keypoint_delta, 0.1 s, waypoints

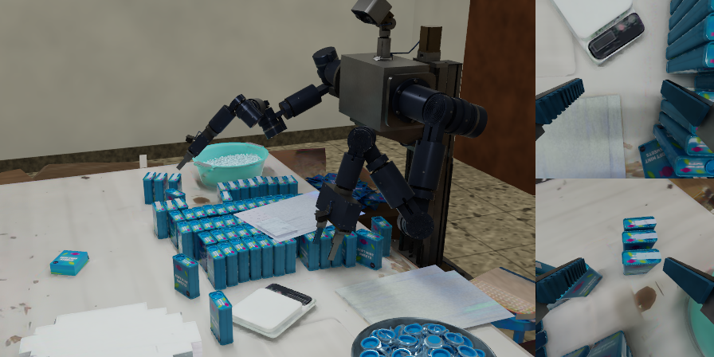R -304 691 2070, -66 75 10, 15 0 99, 92. L 152 730 1460, -28 95 -10, -32 0 95, 91. Camera 864, 0 34 94, 100 0 0

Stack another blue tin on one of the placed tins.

R503495495499500496500500505 L500500500501499495499499503
